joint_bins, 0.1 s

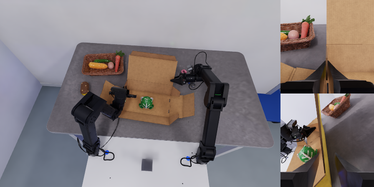R joints -1 136 108 -61 -75 -51, 459 -139 100, 1 96 -28, 78 -18 -60, 31. L joints -29 102 28 56 -21 -6, 398 165 70, 95 -9 -31, -9 -100 0, 3. Camera -160 45 957, 50 2 -86, 7 -100 2

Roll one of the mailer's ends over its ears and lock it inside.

131 132 135 123 128 126 71 128 128 128 128 128 128 0
